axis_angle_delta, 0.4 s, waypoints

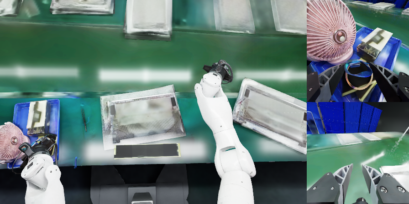R 665 -410 137, 73 -54 -42, -55 -83 11, 24. L 288 468 76, 51 52 -68, 72 -70 0, 59. Camera 150 3 933, 37 -6 -93, -2 -100 6

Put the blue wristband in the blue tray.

right position: 0.0 0.0 0.0; gripper: 2.4
left position: -0.2 -0.1 -2.8; rotation: -0.72 0.69 0.00 2.8; gripper: 1.8
